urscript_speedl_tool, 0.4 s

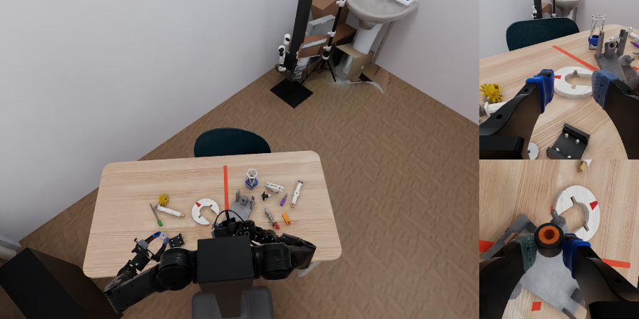R -88 1174 351, -59 75 30, -22 -50 84, 25. L -326 1160 315, 57 1 82, 82 0 -57, 37. Camera 1334, -1 86 51, 100 1 0

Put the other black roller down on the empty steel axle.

speedl(in_tool([0.042, -0.007, 0.055, 0.02, -0.12, -0.41]), a=5) # right
rq_move(255) # right
speedl(in_tool([0.000, 0.000, 0.000, 0.00, 0.00, 0.00]), a=5) # left
rq_move(154) # left
